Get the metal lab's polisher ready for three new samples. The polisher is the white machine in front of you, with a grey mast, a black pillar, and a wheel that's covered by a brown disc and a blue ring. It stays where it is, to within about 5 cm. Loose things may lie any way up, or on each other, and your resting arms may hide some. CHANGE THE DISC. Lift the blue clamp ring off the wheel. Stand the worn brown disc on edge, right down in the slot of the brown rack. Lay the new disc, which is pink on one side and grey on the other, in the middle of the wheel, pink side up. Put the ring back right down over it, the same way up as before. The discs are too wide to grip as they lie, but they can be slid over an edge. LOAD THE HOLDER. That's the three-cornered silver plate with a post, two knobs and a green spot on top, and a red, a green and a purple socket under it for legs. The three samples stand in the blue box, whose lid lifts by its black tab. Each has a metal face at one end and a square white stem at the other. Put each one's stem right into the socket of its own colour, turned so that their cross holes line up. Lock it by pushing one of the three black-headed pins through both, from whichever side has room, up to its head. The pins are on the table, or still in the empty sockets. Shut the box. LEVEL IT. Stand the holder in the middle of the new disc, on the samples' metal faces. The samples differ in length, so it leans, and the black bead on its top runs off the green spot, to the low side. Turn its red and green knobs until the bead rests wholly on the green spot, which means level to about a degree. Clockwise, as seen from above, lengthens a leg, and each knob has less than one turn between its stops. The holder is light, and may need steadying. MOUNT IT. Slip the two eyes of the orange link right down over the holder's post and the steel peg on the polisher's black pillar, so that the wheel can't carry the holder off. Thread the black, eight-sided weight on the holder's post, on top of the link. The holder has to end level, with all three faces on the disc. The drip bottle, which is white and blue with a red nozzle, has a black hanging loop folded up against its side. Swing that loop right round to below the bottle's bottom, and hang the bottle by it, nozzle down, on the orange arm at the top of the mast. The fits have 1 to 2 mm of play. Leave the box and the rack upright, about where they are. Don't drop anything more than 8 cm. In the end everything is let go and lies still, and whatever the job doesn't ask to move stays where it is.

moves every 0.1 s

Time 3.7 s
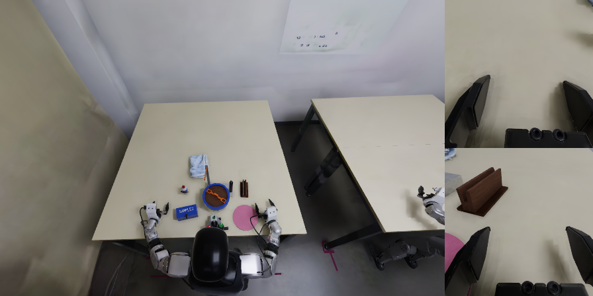C552 R561761352476514596597494525081e554744269 L407766353503536593600504495081e431739275

R490489499503496502460
R479479499506492503460
R467467498508487505462
R460461497508485506482
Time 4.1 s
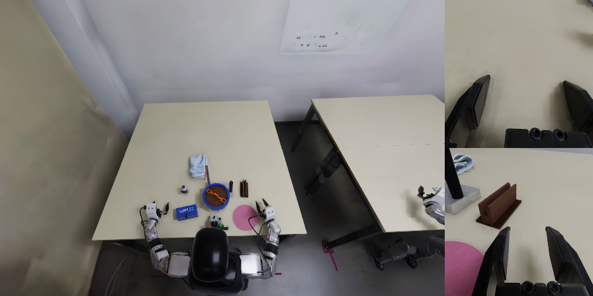C552 R556756352468508595595494532038e553744268 L407766353503536593600504495081e431739275

R451457495507482505493
R445455494506479504500
R440461493501478501500
R438468492496478497500
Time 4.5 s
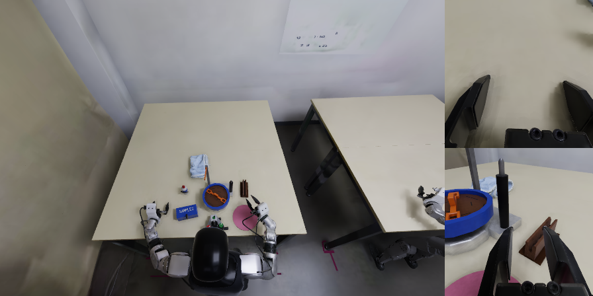C552 R536740350445502583583494555031e555743269 L407766353503536593600504495081e431739275

R437481495489479491500
R439492498485481487500
R441507502480484484500
R443518504477486483500
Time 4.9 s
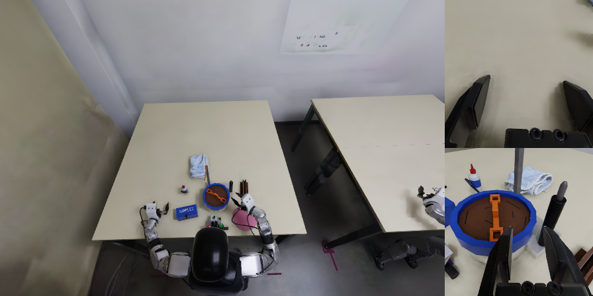C552 R514735351429523567567491574031e558738280 L407766353503536593600504495081e431739275

R451524506477489484500
R459526506478491485500
R472523505483495490500
R480517503487496494500
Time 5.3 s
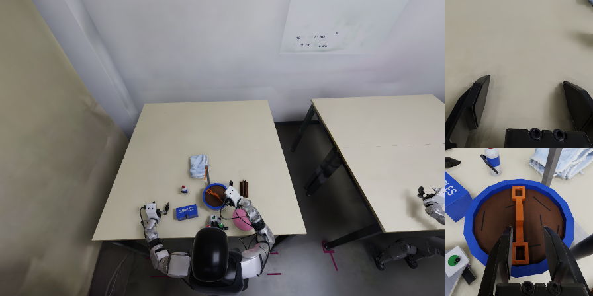C552 R500741352428547551556497583031e553733295 L407766353503536593600504495081e431739275

R489511502493498498500
R493504503496499499500
R494501503498499500500
R492498503498499500500
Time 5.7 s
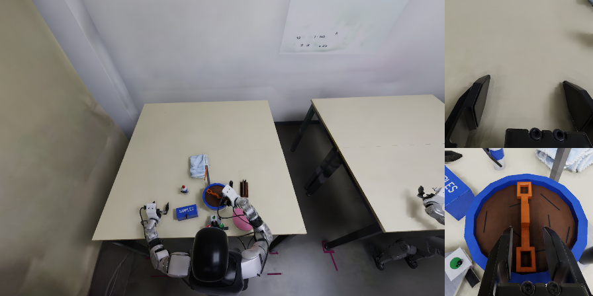C552 R498744353428550547555500584031e551732298 L407766353503536593600504495081e431739275

R494499502
R497498502
R500498502
R500497503
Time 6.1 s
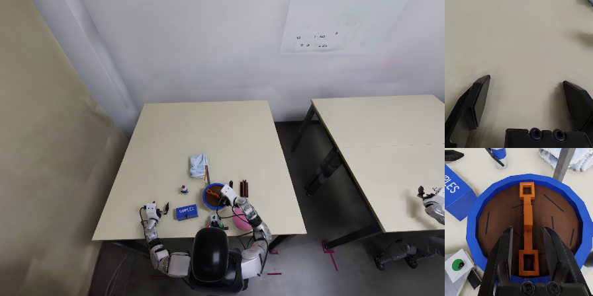C552 R496744353428552546554502584031e550732299 L407766353503536593600504495081e431739275

R500497503
R499497503
R499496502
R499496502
R499496502
R499496503
R500496503
R499496502
R499496502
R499496502
R499496502
R500496502
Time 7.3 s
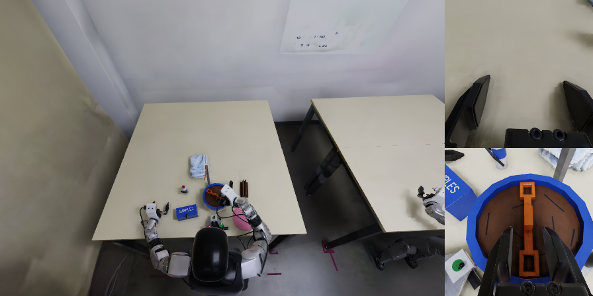C552 R496744353428552546554502584031e550732299 L407766353503536593600504495081e431739275

R500496502
R500497502
R501497502
R501498502
R501498502
R501498502
R501498502
R501498502
R501498502
R497500505
R494503508
R492506509
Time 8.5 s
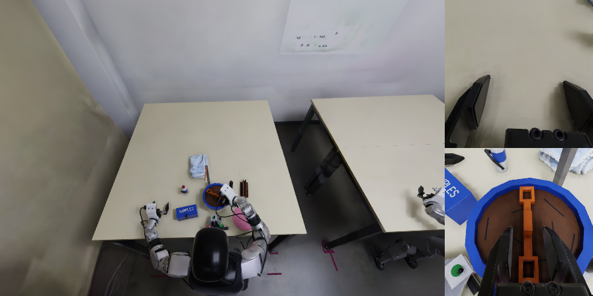C552 R495744354427551546554502584031e549732300 L407766353503536593600504495081e431739275

R493508507
R494507506
R495505505
R496505505
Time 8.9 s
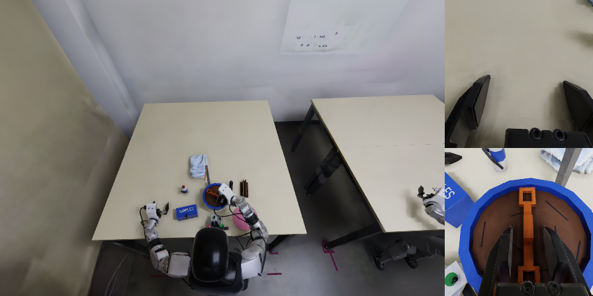C552 R493747355427551545554503584031e547732300 L407766353503536593600504495081e431739275

R495505505
R495505505
R495504504
R498502503
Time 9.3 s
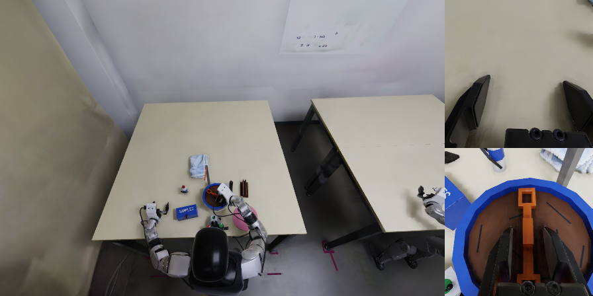C552 R491749356427551545554503584031e546732301 L407766353503536593600504495081e431739275

R499500502
R499499502
hold
hold
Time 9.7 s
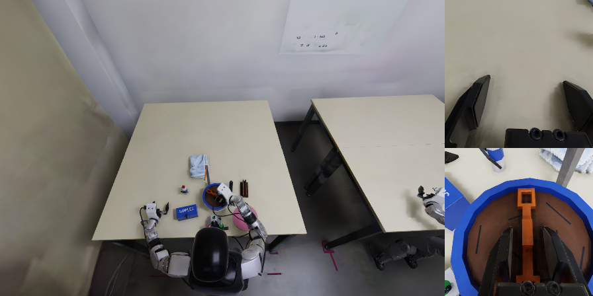C552 R491749357427551545554503584031e545732301 L407766353503536593600504495081e431739275

hold
hold
hold
hold
hold
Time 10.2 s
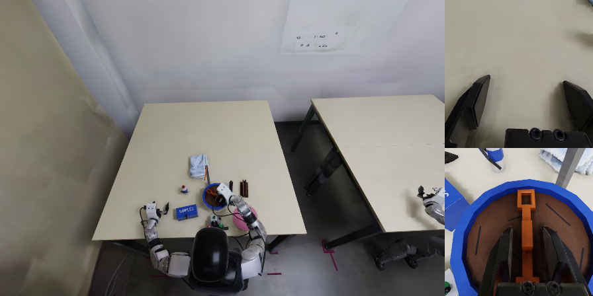C552 R491749357427551546554502584031e545732301 L407766353503536593600504495081e431739275

R500500500500501500470
R500500500500501500470
R500500499500500500483
R501500499500500500492
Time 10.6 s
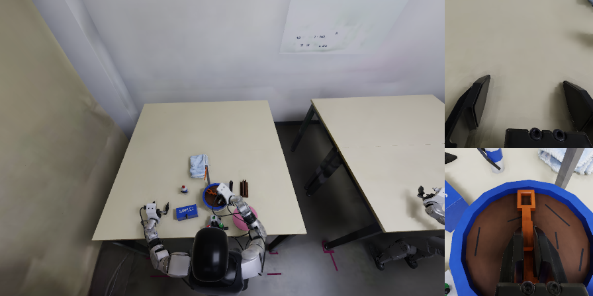C552 R491749357428551546555502584010e545732301 L407766353503536593600504495081e431739275

R501500499500500500491
R501500499500500500491
hold
hold
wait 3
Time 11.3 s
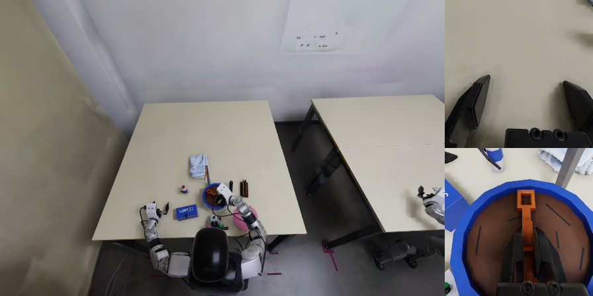C552 R491749357428551546555502584010e545732301 L407766353503536593600504495081e431739275

hold
R500494500
R500488501
R508468507503507503491
R517452513506513507491
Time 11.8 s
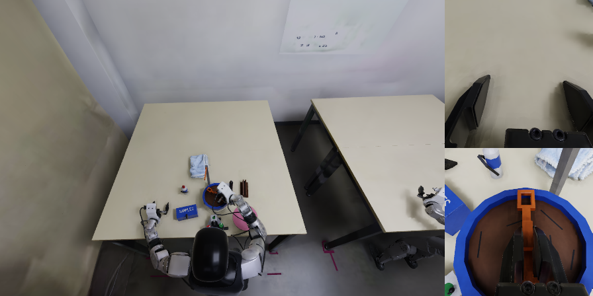C552 R491745358428550548556501583010e545731302 L407766353503536593600504495081e431739275

R531444518509518507491
R544445522510520505491
R546448519511517505491
R551455519511518505491
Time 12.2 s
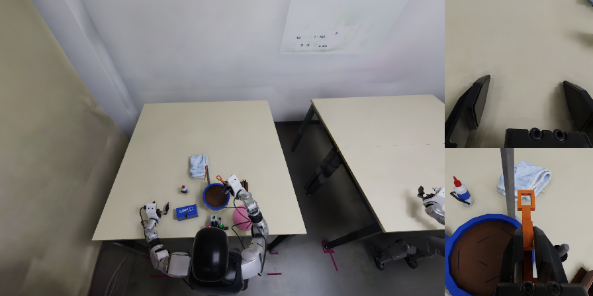C552 R507725366440538571575495566010e549728303 L407766353503536593600504495081e431739275

R557469518509519504491
R559478517508519504491
R563495515505519503491
R565508514502520503491
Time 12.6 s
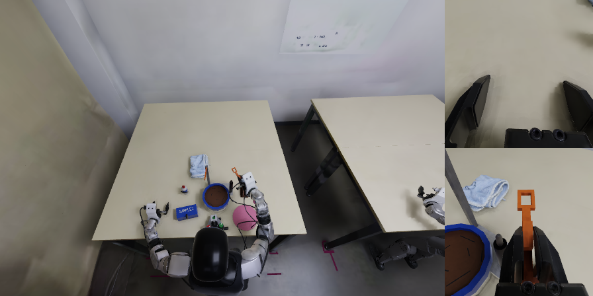C552 R527720371457530585588494547010e554727300 L407766353503536593600504495081e431739275

R562523510499519503491
R559532506497518502491
R555542500494517502491
R552546495492516501491
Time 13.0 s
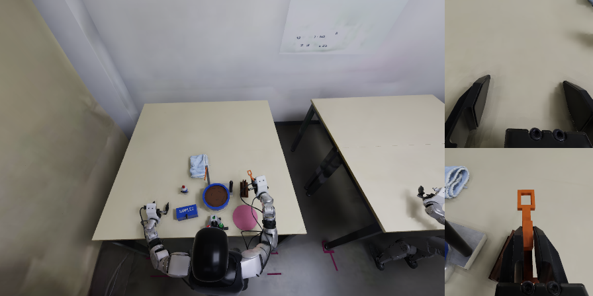C552 R545731373473534590596499529010e557731294 L407766353503536593600504495081e431739275

R546551490491515501491
R543553487490514500491
R539555483490513500491
R537555480490512500491
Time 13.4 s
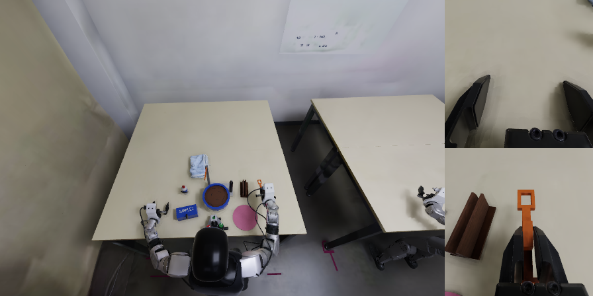C552 R561750368488546588599502512010e558735287 L407766353503536593600504495081e431739275

R525547485493509500491
R515538492496505499491
R505522498
R502511499
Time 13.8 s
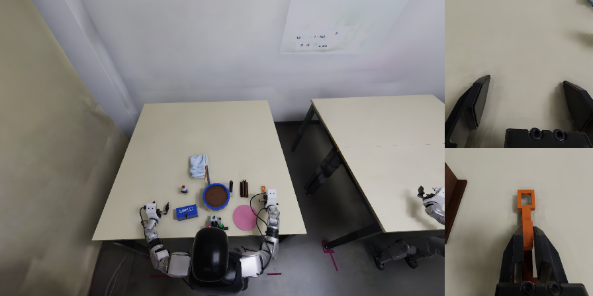C552 R568764364496551586600503503010e557738283 L407766353503536593600504495081e431739275

R499504499
R499503499
R499503499
R499503499
R499503499
R498503499
R498503499
R498503499
R498502499
R498502499
hold
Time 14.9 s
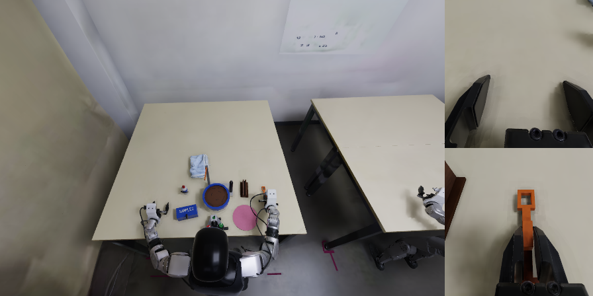C552 R568764363496551586600503503010e557738283 L407766353503536593600504495081e431739275

hold
hold
R499503500
R500506500
R501506501
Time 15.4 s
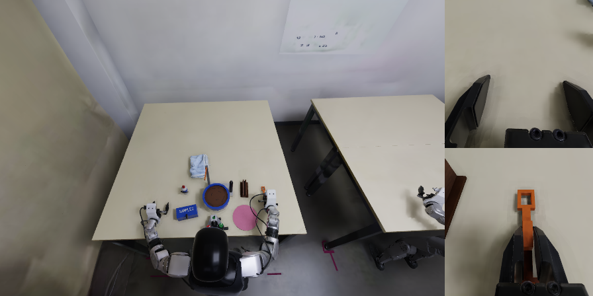C552 R567765364496551586600502504010e557738283 L407766353503536593600504495081e431739275

R500509500
R499509500
R499508500
R500510499
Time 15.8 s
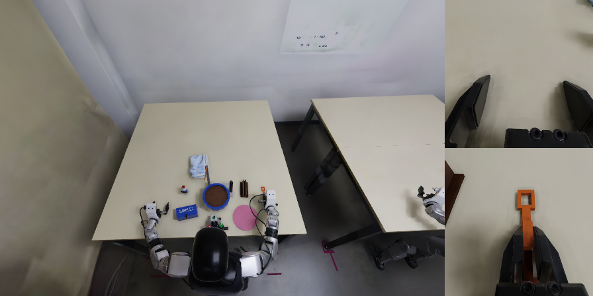C552 R568766364496550587600501504010e556739283 L407766353503536593600504495081e431739275

R499513498
R500500500500500500491
R500500500
hold
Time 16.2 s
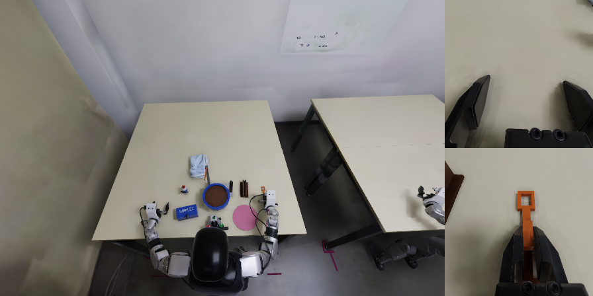C552 R568766364496549587600501504010e556739283 L407766353503536593600504495081e431739275

hold
hold
R500501500500500500521 L503490495499504503460
R500501500500500500521 L506481491497509506460
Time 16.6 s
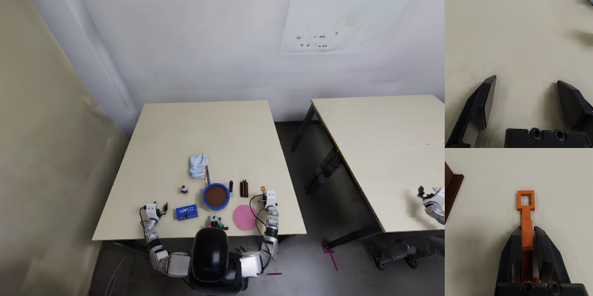C552 R568766364496549587600501504020e556739283 L407765352505537593600506493058e430739273

R500500500500500500517 L516470490496516508462
L526463494496520508482
R500499499 L542462496495527507493
R500499497 L553462497494531507500
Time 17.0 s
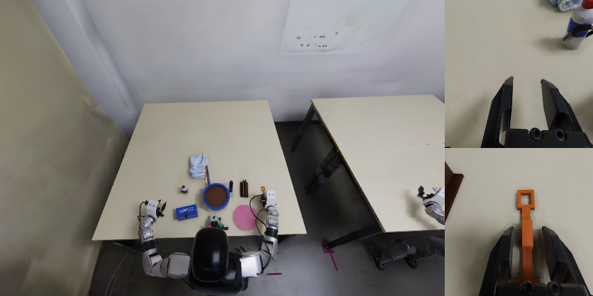C552 R568767364496550587600501504030e556739283 L417753350524544587593515466030e425733270

R500494490 L562468495491535506500
R501489484 L566473493490536506500
R501487485 L567480487488537505500
R500487489 L566486482486536505500
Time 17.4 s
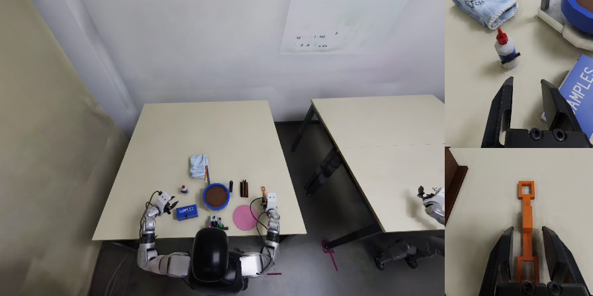C552 R568765359496550586600500505030e557740278 L439743348555555563567515428030e421725275

R500491494 L565493478484536505500
R501493496 L564498477484535506500
R502495497 L564504478485534506500
R502495496 L564508480486532506500
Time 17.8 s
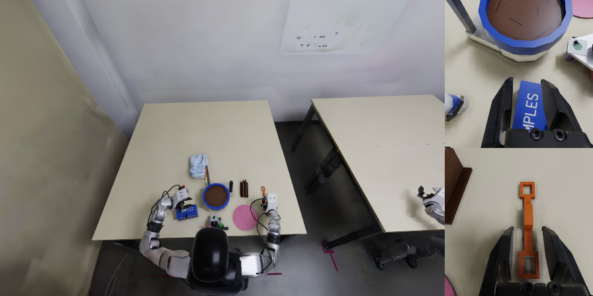C552 R567763358495550587600501505030e558740277 L464740341571566525529506404030e422720287

R502496497 L558511486490528505500
R502497498 L551511490492523504500
R502498499 L535509496495515503500
R502498499 L525506499498510502500
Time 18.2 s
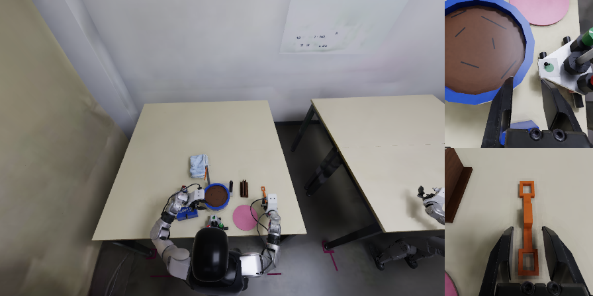C552 R567763357495550587600501505030e558740276 L480742338572570500502498400030e430721298

R501498500 L513503502500505502500e506493509
R501498500 L508500503e502491506
R502498499 L507498502500502499500
R501498500 L510498502
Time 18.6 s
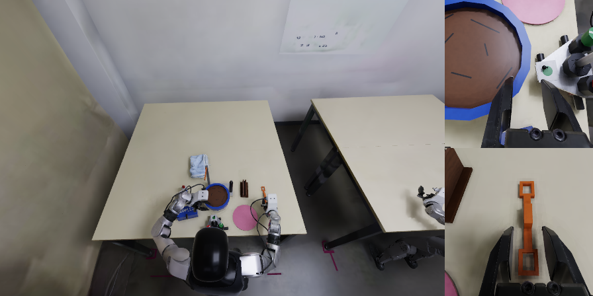C552 R567763357496550587600500505030e558740276 L484745337570572495496497400030e431719300

R501498500 L507496504
R501498500 L504495504
R501498500 L502494504
R501498500 L502494504
R501498500 L502494504
R501498500 L502494504
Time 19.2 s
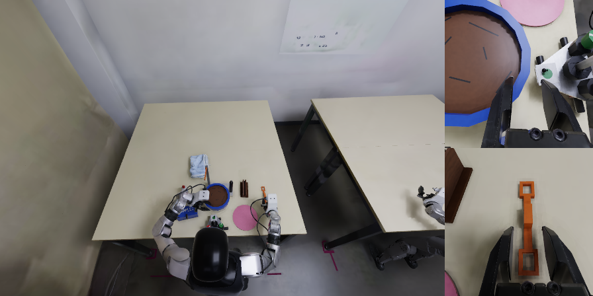C552 R567763357496550587600501505030e558740276 L485745337570571494495496400030e432719301

R501498500 L502494504
L502494504
L501495504
L501496503
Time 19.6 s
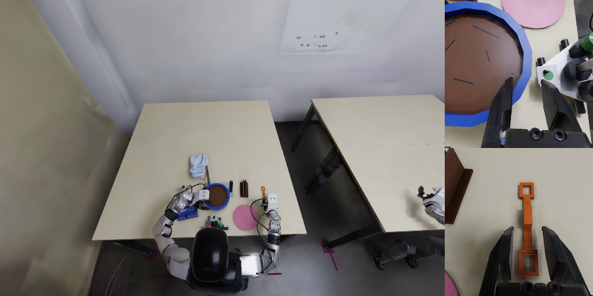C552 R567762357496549587600501505030e558740276 L485744337570571495496497400030e432719301

L501498502
L501498501
hold
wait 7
L505503499502501502500
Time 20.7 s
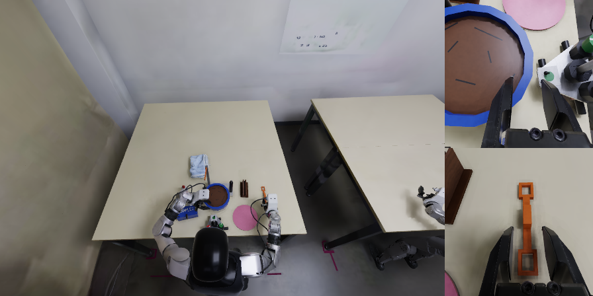C552 R568762357496549587600501504030e558740276 L486743338571571496496498400030e432719301

L510506497503501504500
L512510497502501504500
L509511498501500503500
L507511499
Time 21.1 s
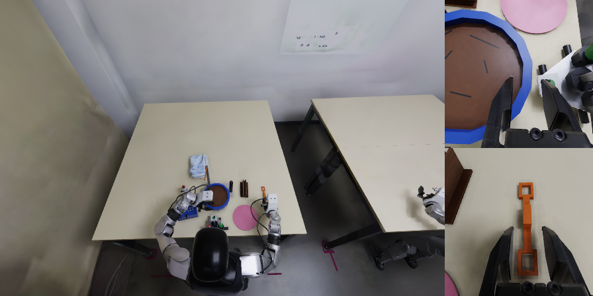C552 R568762357496549587600501504030e558740276 L490745337569572496495499400030e434720302

L504509499
L504510498
L504510499
L504510499
